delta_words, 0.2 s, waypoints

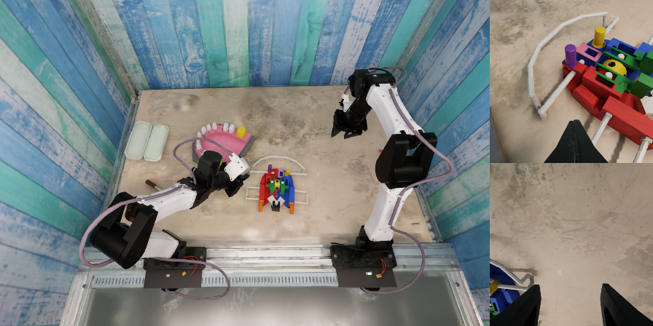R 318 781 565, -15 99 2, 98 16 -10, 44. L -13 839 432, 73 55 41, 49 -1 -87, 0. Camera 924, -2 86 50, 100 2 0

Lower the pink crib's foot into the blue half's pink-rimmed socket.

R right 35 down 16 away 6 tipnear 1 ccw 11 tipright 4 open 1 L tipaway 0
